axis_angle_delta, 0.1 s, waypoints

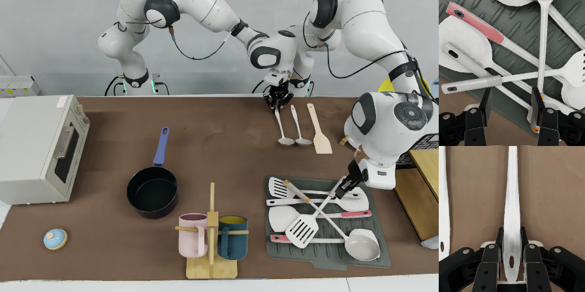R 250 255 18, 23 5 -97, 8 -100 -3, 20. L 714 372 138, 5 -2 -100, 56 -83 5, 48. Camera 1056 -53 883, -58 4 -82, 3 100 2

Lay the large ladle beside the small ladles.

right position: 0.1 0.0 0.0; rotation: 0.26 0.67 0.69 0.3; gripper: 0.0
left position: 6.8 -1.3 -4.4; rotation: -0.88 -0.01 0.48 3.4; gripper: 4.9
